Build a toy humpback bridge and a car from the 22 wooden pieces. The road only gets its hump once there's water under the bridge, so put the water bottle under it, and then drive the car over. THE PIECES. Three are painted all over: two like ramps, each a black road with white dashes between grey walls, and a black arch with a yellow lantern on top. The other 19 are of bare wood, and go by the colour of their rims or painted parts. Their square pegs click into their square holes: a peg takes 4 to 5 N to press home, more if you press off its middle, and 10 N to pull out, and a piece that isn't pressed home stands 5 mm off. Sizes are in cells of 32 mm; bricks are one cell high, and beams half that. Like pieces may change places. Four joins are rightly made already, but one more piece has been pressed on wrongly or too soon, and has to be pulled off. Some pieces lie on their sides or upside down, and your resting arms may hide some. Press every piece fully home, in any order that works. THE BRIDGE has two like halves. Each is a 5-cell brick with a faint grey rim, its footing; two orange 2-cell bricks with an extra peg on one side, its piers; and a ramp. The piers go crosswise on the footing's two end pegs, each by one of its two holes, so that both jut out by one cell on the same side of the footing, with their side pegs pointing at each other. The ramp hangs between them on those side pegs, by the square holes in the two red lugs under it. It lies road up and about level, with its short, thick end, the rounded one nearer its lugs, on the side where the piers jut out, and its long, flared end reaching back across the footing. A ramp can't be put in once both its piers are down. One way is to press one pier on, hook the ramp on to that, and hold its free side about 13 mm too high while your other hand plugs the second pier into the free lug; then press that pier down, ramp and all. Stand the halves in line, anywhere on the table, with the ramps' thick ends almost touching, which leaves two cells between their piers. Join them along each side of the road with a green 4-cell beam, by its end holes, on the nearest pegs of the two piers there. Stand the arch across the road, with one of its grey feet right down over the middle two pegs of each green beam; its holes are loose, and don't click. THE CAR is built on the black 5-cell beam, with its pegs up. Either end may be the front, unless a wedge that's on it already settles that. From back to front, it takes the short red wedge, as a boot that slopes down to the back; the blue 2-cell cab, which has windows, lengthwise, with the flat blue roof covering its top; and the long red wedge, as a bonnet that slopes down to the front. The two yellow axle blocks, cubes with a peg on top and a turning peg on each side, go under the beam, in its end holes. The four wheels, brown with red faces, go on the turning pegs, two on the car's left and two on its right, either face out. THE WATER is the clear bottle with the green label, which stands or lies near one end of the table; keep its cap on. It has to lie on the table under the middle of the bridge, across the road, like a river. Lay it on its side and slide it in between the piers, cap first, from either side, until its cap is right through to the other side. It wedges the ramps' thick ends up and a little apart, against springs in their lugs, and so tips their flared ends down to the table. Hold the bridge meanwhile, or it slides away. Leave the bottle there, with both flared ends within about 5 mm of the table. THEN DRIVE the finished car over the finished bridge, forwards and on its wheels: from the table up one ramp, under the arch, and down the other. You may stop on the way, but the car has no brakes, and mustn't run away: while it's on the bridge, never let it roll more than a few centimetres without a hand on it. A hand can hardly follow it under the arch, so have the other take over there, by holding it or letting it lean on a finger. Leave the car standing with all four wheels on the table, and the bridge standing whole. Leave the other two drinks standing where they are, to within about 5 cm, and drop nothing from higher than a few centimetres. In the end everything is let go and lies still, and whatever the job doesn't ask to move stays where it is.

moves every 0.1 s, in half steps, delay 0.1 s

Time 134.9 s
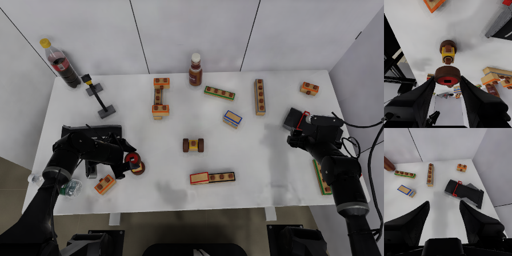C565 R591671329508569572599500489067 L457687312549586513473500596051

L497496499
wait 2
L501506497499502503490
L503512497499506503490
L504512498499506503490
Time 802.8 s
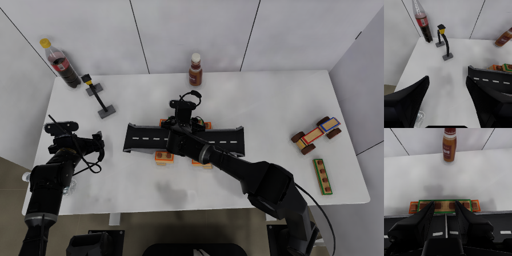C565 R498690350506576565600501490045 L421668325491568573599502510079

R517514500496502495490
R516514498496502495490
R517514500496502495490
R517514500496502495490
R517514500495502493490
R517514500495502493490
R517514500495502493490
R519516499495502493490
R518516497495502493490
R519514499496502495490
R517510500497502497490
R515506500499500498490
R516502502500500500490
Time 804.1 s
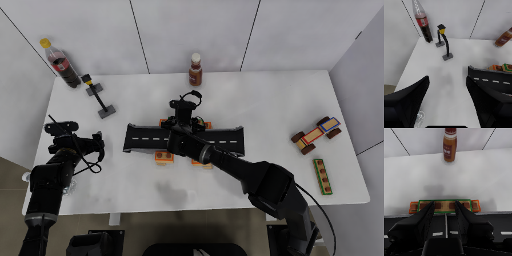C565 R497691350505576565600502491045 L421668325491568573599502510079

R520500501
R522498500
R523498497498504494490
R523498497499504492490
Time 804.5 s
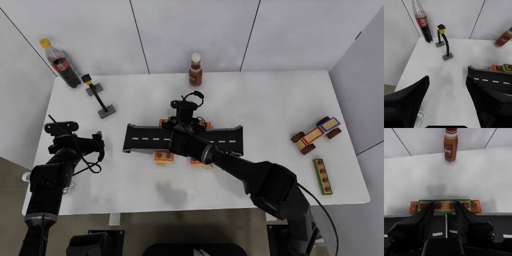C565 R497691350502576565600504492045 L421668325491568573599502510079

R523498499499504492490
R523496499499504492490
R523496497499504492490
R523498497499504492490
R523498499499504492490
R523498499497504493490
R523498497497504493490
R523498497499504492490
R523496499499504492490
R523496499499504492490
R523498497499504492490
R523498497499504492490
R523498497497504493490
R523498497497504493490
R523496499499504492490
R523496499499504492490
R523494499499504492490
R525494498498504490490
R525494498498504490490
R528492499499504487490
R528492499499504487490
R528492499499504487490
R525492498499502487490
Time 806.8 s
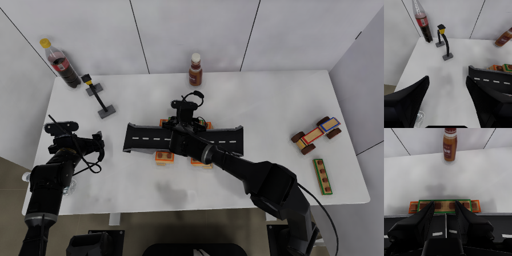C565 R498691350503576565600503491045 L421668325491568573599502510079

R525490498500502489490
R523492499500504489490
R523492499500504489490
R523492499500504489490
R523492499500504489490
R523492499500502489490
R522492500499504492490
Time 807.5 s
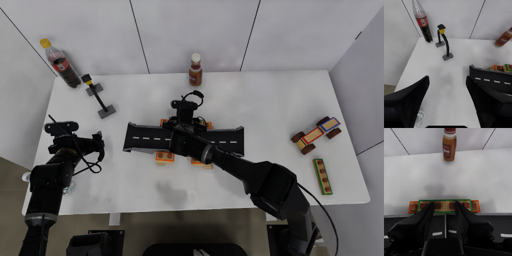C565 R499691350505576565600501492045 L421668325491568573599502510079

R517494500500504494490
R515494500
R515494500
R513494501
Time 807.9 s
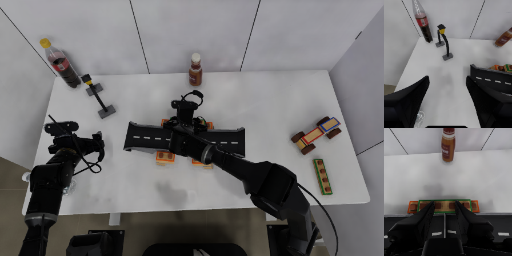C565 R499691349506576565600500491045 L421668325491568573599502510079

R513494501
R513494501
R511496500
R511494500
R511494500
R512494502
R511496500
R511496500
R511496500
R511496500
R509494501
R506492500498500496490
R502492499
R497490499
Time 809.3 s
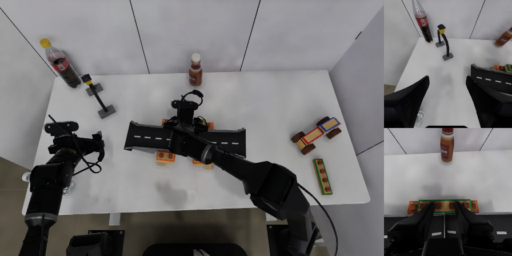C565 R500690349507576565600498490045 L421668325491568573599502510079

R496488500
R494488500
R494486500
R491484499
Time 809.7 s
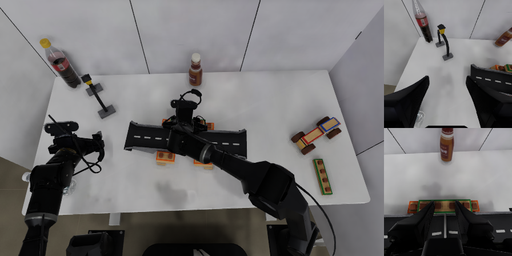C565 R500690349509576564599497490045 L421668325491568573599502510079

R491482499
R492480501
R492476501503498503490
R494472500502496506490
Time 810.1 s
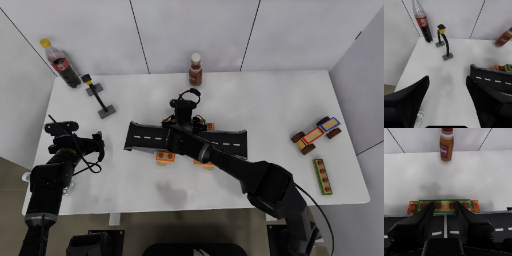C565 R500690349510577563599496489045 L421668325491568573599502510079

R494466502503496507490
R494460502504496509490
R496454502504496509490
R496446502505496511490
